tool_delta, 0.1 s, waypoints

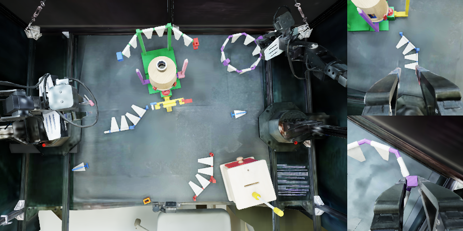R 362 762 375, -41 71 57, 81 0 58, 14. L -231 558 70, 52 85 10, 21 -2 -98, 21. Camera 857, 2 100 9, 100 -2 0

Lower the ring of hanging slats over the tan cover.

R534489495496503492486 L501500500501499500501
